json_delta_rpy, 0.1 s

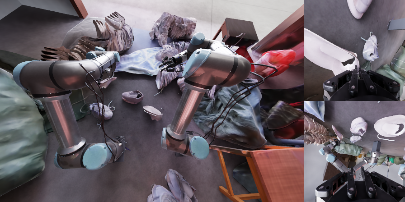R 565 -124 392, -42 90 -11, -87 -44 -24, 30. L 603 469 158, -53 35 -77, -82 0 57, 6. Camera 84 2 953, 35 -6 -93, -7 -100 3

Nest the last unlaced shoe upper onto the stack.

{"left": {"position": {"x": -0.4, "y": -0.2, "z": 0.2}, "grip": 0.00}}
